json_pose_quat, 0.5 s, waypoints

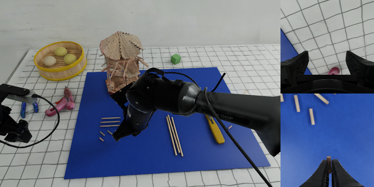R 292 76 67, 16 15 -98, 66 -75 -1, 3. L 269 396 107, 11 -5 -99, 31 95 -2, 70. Camera 27 60 535, 66 -2 -75, -3 -100 0
{"right": {"position": [0.292, 0.076, 0.067], "rotation": [0.042, -0.931, -0.348, -0.102], "gripper": 0.003}, "left": {"position": [0.269, 0.396, 0.107], "rotation": [0.057, 0.158, 0.986, -0.019], "gripper": 0.070}}

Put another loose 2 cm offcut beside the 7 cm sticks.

{"right": {"position": [0.293, 0.138, 0.052], "rotation": [0.054, -0.907, -0.398, -0.123], "gripper": 0.000}, "left": {"rotation": [0.056, 0.159, 0.986, -0.018]}}
